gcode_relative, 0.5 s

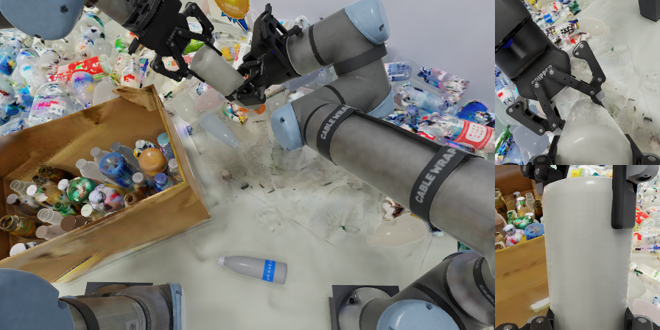R 494 25 434, 7 77 -64, 100 -9 0, 54. L 494 68 503, -6 -64 -77, -71 57 -42, 60. Camera 87 -17 961, 38 1 -93, 1 -100 0

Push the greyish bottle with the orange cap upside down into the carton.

T1 G91 G1 X0.2 Y-0.2 Z-0.5 A-0.1 B0.0 C-0.1 S87.6
T2 G91 G1 X0.2 Y1.1 Z1.1 A0.1 B-0.1 C0.0 S19.8
